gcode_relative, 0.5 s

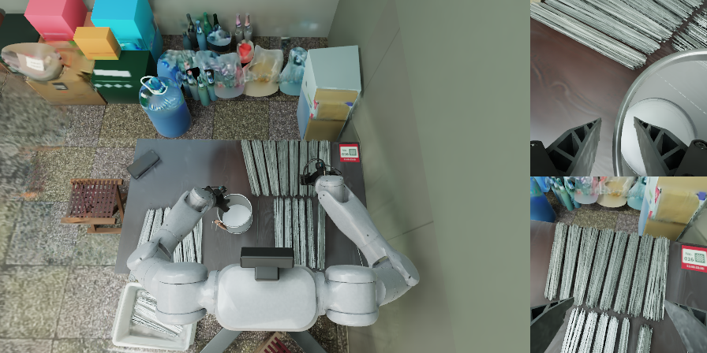R 461 -193 334, 57 9 -82, 15 -99 0, 82. L 411 181 141, 35 -36 -87, -72 -70 0, 30. Camera -12 11 1540, 36 0 -93, 1 -100 1

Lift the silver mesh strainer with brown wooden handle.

T2 G91 G1 X3.3 Y-4.2 Z-8.1 A0.1 B0.0 C-0.2 S0.0
